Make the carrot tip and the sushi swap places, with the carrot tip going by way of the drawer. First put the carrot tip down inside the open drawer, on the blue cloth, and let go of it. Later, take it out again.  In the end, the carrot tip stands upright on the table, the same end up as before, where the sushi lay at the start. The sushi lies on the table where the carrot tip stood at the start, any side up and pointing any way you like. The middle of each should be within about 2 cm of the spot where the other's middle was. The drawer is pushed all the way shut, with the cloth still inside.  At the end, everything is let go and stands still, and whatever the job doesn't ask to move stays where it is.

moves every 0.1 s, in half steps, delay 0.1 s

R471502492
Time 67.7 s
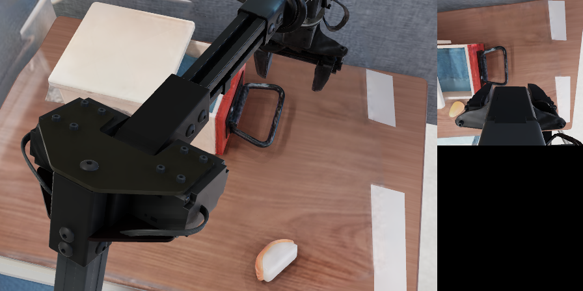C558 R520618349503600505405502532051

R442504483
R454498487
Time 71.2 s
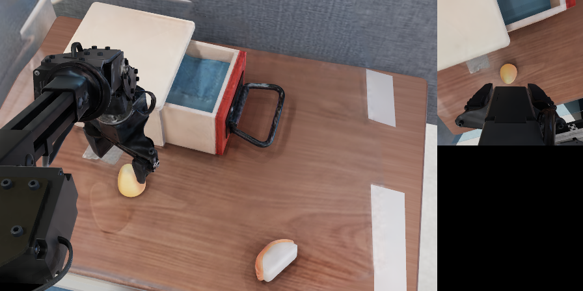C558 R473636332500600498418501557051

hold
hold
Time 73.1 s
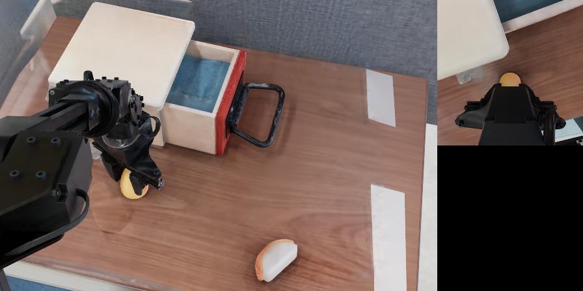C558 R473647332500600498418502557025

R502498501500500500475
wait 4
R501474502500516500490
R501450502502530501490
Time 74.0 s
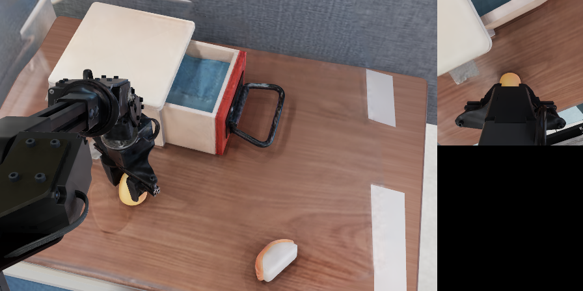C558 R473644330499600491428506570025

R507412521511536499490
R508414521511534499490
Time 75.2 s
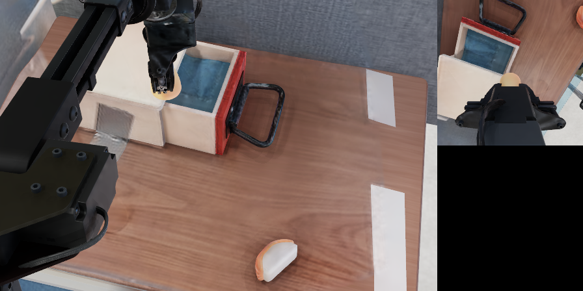C558 R488616351498600499497501600025

R530506532499524502490
R524508524499520502490
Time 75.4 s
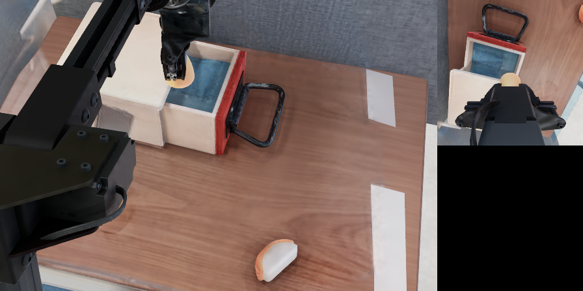C558 R490616353498600499504501600025

R521510521500520500490
R518508518498518499490
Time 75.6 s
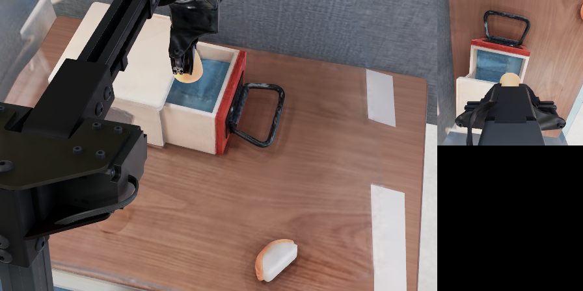C558 R493617356498600499512501599025

R515508513498516501490
R512506510499512502490
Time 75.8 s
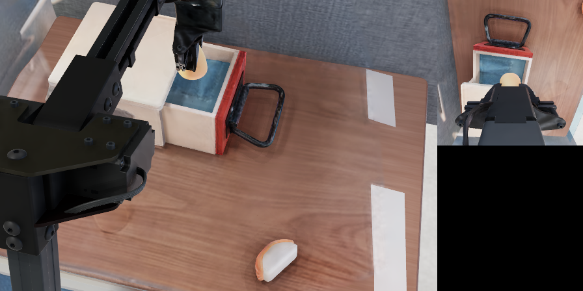C558 R494618357498600499517502598025

R510508507500510500490
R509510507500512500490
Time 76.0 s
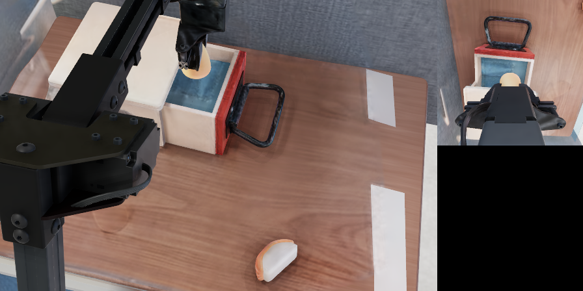C558 R495619358498600498520502598025

R508512509500512500490
R509510507502510501490
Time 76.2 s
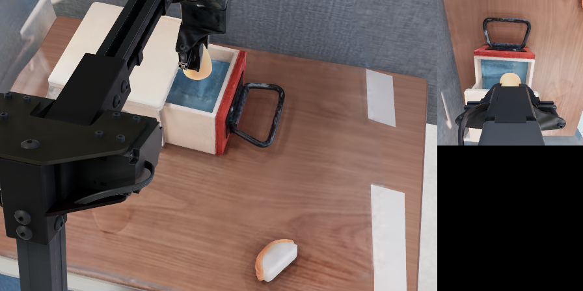C558 R495619358498600498523503597025

R507506504502506501490
R506502502
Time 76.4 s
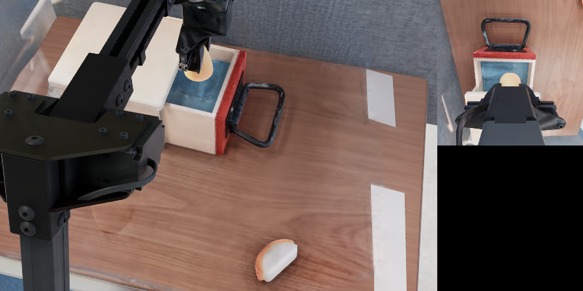C558 R495620358497600497526503597025

R504500501
R503502503
R504502501
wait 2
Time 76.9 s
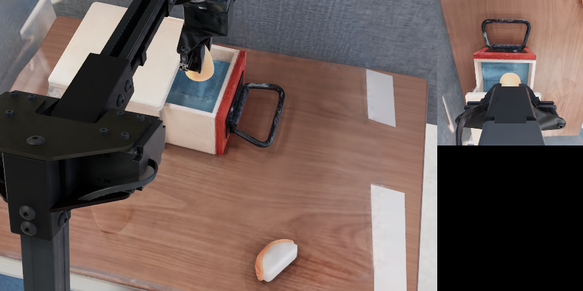C558 R496620359497600498526503596025

hold
R501520502
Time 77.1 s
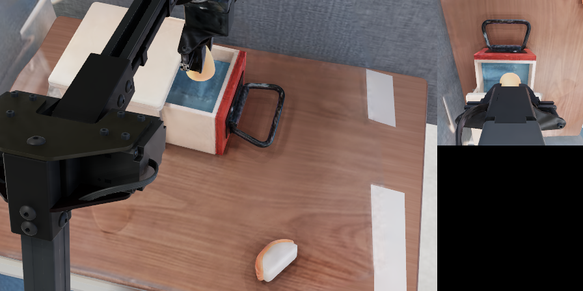C558 R496620359498600498527503596025

R501534502
R501536498
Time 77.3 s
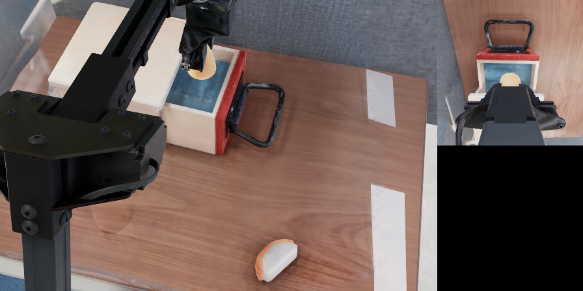C558 R496622360498600500527500596025

R500534494
R499528496
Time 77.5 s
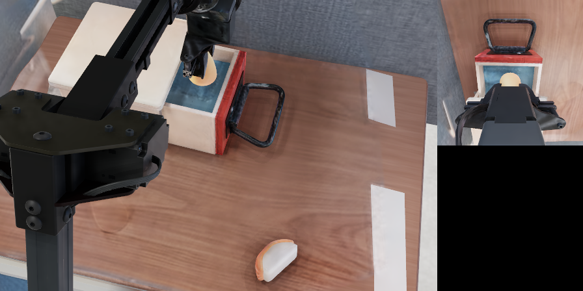C558 R496626360498600500527501596025

R499524496
R499520496
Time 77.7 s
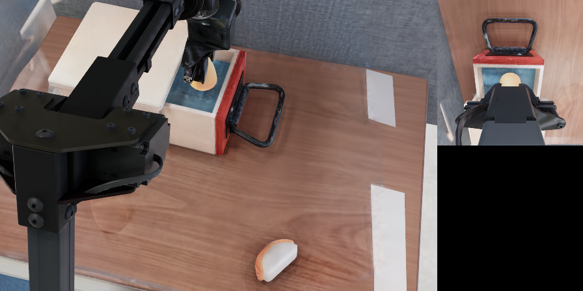C558 R496627360498600500527501596025

R499514496
R499512498
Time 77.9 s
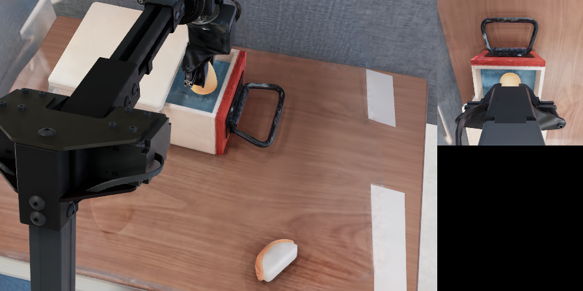C558 R496629360498600500527501596025

R499516498
R499520496
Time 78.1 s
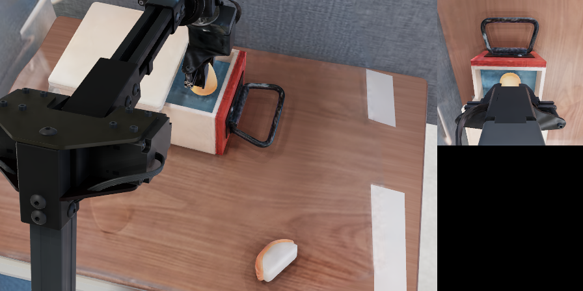C558 R497630360498600500527500596025

R497516495
R499508496498500501526
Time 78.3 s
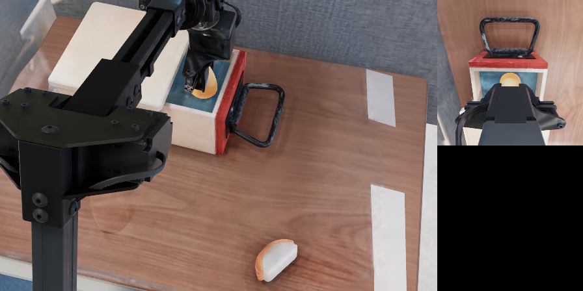C558 R496631360498600500527501596025

R499504498498500501526
R499504498498500501522
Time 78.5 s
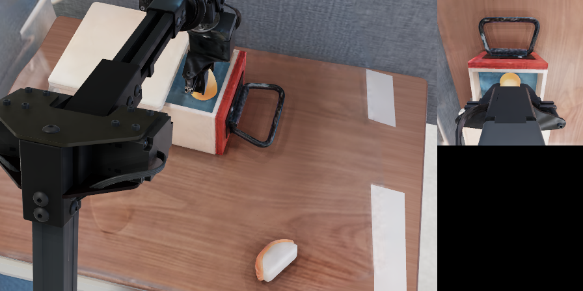C558 R496631360498600500527501596037

R499502498498500499505
hold
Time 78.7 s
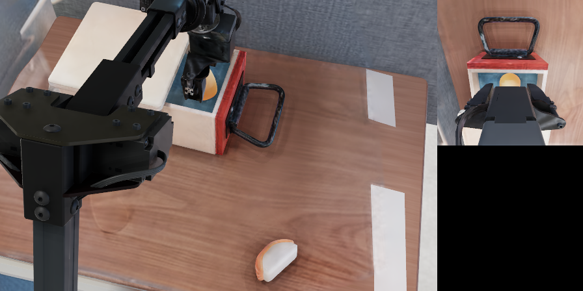C558 R496632360498600499527501596049

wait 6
R498472499500496500500
R498446499500492500500
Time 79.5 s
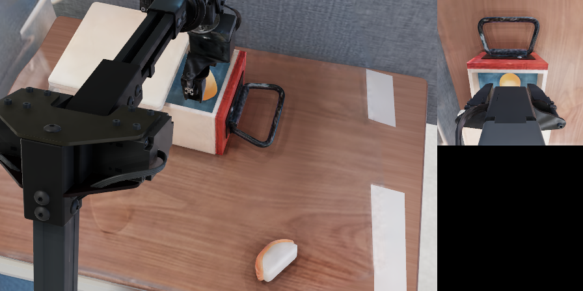C558 R496632359497600497527503596050

R505428491502478501500
R510418486506466500500
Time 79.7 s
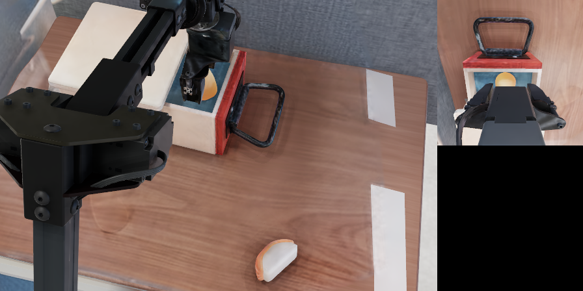C558 R496630358496600493520508598050

R521424462509464498500
R528438446509464496500
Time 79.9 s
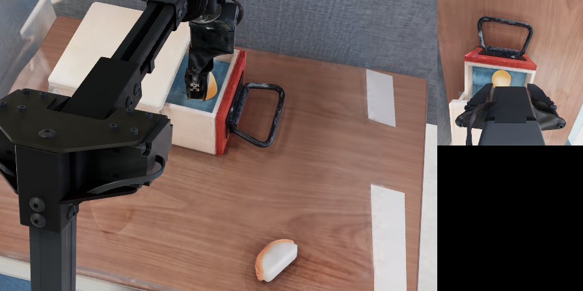C558 R497625356497600493509507599050

R532462432507464498500
R532480432507464498500
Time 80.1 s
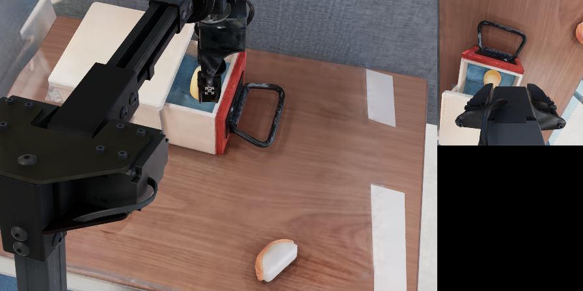C558 R499622350497600493495507600050

R520480458507482498500
R518486457507482498500
